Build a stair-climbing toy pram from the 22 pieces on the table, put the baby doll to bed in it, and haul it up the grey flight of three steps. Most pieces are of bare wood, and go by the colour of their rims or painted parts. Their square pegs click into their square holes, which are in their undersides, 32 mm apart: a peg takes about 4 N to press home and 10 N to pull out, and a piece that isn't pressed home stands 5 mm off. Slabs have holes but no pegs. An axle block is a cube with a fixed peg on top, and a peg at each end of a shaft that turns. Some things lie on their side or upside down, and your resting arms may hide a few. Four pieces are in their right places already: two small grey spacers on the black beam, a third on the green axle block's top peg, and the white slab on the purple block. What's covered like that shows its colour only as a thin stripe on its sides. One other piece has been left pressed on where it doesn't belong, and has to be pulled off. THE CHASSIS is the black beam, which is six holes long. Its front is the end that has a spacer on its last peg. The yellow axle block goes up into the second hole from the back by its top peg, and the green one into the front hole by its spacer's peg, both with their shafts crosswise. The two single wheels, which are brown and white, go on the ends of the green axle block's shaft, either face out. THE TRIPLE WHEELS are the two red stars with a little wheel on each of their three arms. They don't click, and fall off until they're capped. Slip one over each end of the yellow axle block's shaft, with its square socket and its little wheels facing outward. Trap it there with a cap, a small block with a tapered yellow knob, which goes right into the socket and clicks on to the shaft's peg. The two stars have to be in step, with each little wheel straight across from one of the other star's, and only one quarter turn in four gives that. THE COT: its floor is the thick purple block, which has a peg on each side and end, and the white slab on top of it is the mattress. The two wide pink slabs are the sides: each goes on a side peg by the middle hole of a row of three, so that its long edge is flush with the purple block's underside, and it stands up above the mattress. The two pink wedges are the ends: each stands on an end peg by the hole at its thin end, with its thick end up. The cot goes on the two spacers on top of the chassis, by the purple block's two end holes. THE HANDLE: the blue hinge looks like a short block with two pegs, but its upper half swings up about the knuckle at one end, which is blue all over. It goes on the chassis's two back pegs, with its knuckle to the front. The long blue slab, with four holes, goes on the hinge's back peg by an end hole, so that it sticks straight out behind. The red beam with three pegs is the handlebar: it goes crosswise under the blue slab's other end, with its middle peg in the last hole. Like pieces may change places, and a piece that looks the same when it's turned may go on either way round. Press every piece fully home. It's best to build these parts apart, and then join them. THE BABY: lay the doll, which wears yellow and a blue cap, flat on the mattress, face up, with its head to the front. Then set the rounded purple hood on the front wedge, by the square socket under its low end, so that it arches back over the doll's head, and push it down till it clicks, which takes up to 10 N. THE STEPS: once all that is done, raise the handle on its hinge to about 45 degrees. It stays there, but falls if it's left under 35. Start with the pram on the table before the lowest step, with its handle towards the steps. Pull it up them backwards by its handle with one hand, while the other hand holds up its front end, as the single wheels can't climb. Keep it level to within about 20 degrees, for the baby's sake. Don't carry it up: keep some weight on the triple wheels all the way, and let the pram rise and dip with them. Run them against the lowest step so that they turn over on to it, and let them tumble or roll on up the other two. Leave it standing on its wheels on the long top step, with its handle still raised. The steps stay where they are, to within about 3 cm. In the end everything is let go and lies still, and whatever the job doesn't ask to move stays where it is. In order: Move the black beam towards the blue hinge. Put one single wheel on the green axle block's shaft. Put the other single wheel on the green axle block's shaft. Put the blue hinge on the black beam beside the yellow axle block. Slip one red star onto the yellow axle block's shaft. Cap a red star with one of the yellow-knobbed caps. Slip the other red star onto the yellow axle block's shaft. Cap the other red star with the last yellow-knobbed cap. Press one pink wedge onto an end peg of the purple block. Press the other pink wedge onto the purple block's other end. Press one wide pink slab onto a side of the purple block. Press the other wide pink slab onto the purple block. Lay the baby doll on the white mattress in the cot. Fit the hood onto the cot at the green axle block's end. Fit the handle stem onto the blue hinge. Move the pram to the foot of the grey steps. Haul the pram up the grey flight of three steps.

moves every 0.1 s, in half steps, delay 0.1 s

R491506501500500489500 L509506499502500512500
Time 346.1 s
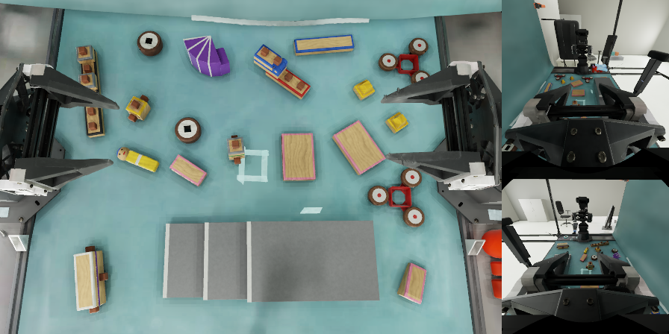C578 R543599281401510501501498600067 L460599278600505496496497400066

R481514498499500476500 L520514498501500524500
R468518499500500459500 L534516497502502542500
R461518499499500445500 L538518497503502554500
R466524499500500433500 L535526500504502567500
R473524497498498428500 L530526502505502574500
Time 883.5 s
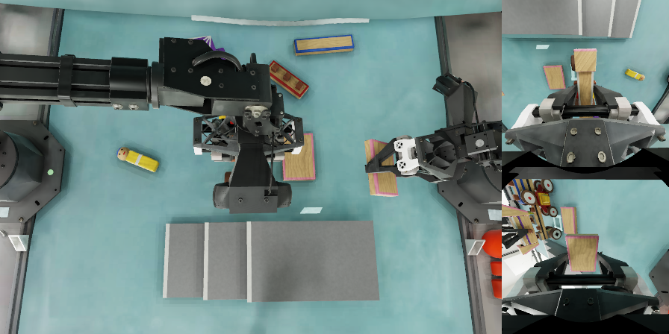C578 R558646278439579494579561505063 L497637284493599492400493499031

R507518503502500490490
R508518501501498492490
R504516502503498493490
R506516502501498492490
R506518502503498493490
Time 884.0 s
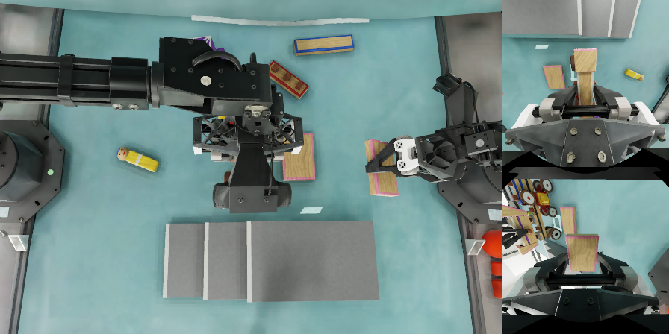C578 R558646278440580494579561505063 L497637284492599492400492499031

R506518502503500493490
R505516504503500493490
R506518501503496493490
R506518501503496493490
R506518501501498492490
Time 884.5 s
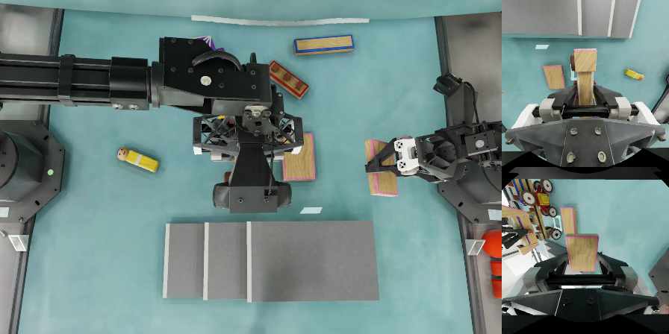C578 R558646278439579494579561504063 L497637284492599492400492499031

R506518502501498492490
R506518502503498493490
R507518505503498493490
R507518505504498491490
R507518505504498491490
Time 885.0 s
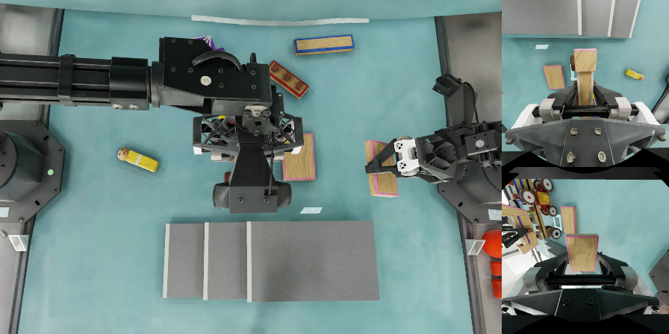C578 R558646277439579494579561505063 L497637284492599492400492499031

R505518504503500493490 L500502500500498500490
R505516504503500493490 L500504500500496500490
R506518502501500492490 L500504500500500500490
R506518502501498492490 L500508500499506502490
R506518502501498492490 L498508499499502502490
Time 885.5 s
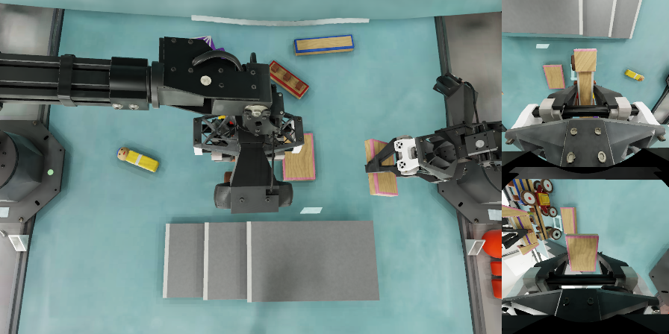C578 R558646278439579494579561504063 L497637284493599492400492499031

R507518503504498491490 L498510499501496503490
R507518505504498491490 L498512499499500502490
R507518505504498491490 L498514499498506504490
R505516504503498493490 L498514499498504504490
R505516504503498493490 L498514499
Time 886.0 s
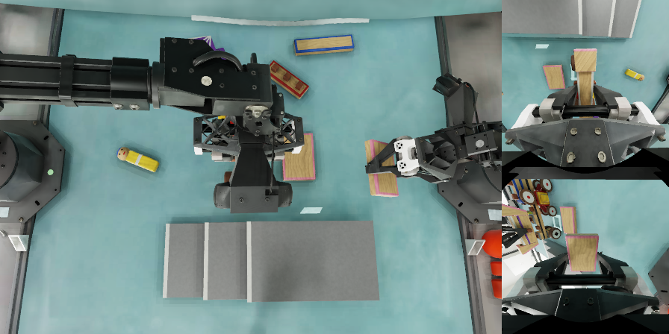C578 R558646278440580494579561505063 L497638284492599492400492499031

R505518504503498493490 L498510499
R505516504503500493490 L499508497
R505516504503500493490 L498508499
R506518502503498493490 L498508499
R506518502501498492490 L499508497
